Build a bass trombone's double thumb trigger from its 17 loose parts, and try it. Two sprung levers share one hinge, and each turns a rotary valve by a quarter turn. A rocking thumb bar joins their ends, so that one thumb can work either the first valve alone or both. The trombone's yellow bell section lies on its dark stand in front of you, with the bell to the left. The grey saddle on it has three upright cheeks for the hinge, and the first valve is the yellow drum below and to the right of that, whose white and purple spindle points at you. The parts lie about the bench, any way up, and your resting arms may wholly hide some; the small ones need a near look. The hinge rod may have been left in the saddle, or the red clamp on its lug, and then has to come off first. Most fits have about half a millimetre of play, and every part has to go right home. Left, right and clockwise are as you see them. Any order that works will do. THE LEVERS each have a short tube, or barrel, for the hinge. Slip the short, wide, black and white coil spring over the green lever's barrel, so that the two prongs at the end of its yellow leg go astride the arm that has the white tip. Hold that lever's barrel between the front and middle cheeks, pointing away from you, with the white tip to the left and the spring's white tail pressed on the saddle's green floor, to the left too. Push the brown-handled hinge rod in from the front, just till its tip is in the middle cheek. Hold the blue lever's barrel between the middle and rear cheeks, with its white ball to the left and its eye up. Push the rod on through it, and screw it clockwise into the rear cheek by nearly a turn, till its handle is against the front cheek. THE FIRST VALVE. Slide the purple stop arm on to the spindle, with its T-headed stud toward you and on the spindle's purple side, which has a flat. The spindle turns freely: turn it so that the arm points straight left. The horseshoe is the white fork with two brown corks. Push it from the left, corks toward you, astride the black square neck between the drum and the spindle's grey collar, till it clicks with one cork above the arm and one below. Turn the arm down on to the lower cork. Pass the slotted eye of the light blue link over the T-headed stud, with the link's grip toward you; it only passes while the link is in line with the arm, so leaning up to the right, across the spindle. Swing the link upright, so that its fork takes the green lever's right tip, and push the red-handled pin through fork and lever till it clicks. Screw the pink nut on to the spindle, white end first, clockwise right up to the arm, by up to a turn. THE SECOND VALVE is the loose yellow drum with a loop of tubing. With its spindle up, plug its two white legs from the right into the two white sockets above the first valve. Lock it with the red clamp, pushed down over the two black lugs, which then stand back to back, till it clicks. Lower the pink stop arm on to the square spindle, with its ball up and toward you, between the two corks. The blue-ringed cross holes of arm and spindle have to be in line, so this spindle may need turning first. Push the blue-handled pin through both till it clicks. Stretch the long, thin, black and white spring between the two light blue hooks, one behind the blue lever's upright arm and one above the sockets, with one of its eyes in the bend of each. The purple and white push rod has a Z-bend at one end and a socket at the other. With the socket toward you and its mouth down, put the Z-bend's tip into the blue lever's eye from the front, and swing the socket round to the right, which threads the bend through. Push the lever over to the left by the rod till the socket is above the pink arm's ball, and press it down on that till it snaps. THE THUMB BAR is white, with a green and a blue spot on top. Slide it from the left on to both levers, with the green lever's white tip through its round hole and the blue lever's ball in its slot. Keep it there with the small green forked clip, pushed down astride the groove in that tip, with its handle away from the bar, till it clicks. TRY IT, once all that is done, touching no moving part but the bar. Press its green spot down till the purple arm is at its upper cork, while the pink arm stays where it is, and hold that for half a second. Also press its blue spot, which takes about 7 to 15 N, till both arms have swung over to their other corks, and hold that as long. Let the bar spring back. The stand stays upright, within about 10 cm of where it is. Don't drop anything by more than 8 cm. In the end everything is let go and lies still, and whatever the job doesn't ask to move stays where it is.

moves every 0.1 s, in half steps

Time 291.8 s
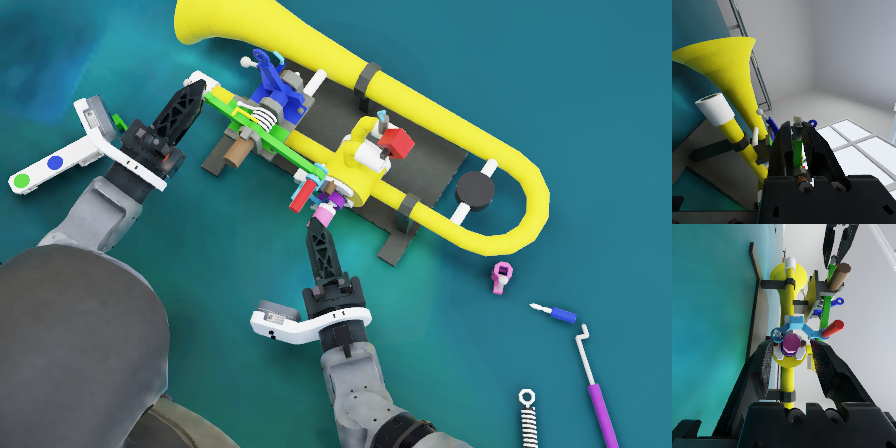C569 R493719334475503597495400502039e527690262 L463698368558480579506404472010e417709288

R499500503482500473500
R496498502479500466500
R496500500478500464500
R497502499476502465500
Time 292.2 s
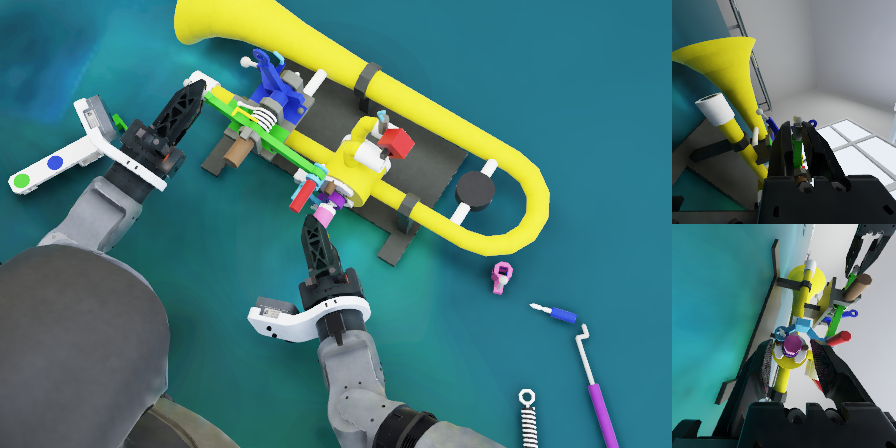C569 R492720335477521595475404515039e529686264 L463698368558480579506404472010e417709288

R500500500478502464500
R500500500478502464500
R502502499477502462500
R501502497477502462500
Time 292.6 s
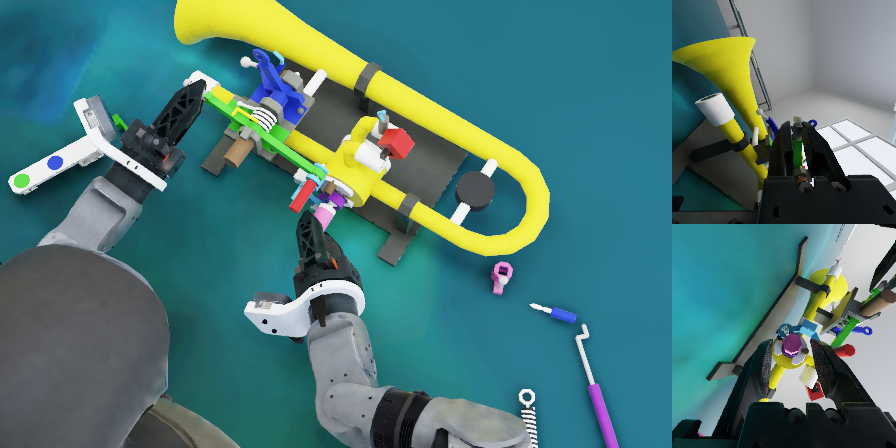C569 R493720335485539591454416528039e530681270 L463698368558480579506404472010e417709288

R498502496475502463500e496482531
R501504497475502463500e493482530
R500500500479500463500
R499498503479498462500
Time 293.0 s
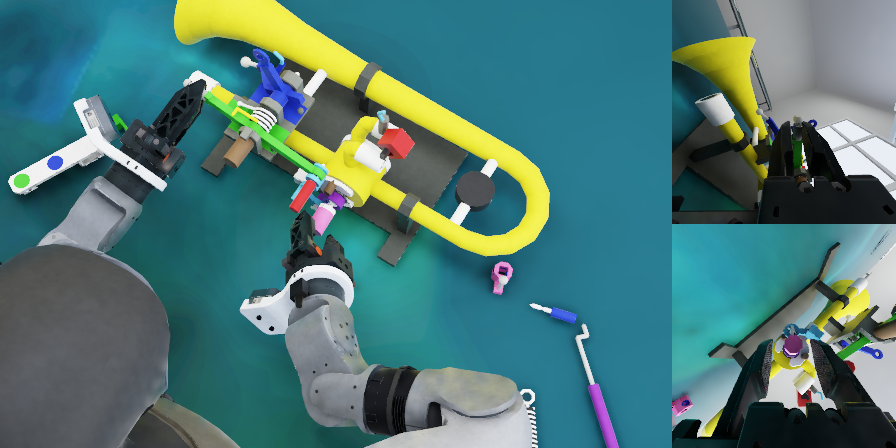C569 R493720335496554584436434540039e528677277 L463698368558480579506404472010e417709288

R502500499477500462500
R502502499477502462500
R504504498477502462500
R505502502479502462500
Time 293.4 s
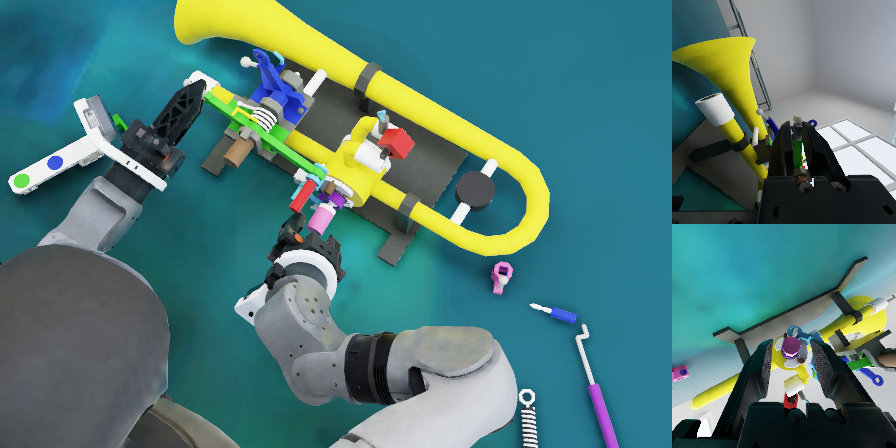C569 R493720335510565575424456548039e524673285 L463698368558480579506404472010e417709288

R510502502478502460500
R507502501476502461500
R511504499476504461500
R512504501476504461500e467484528
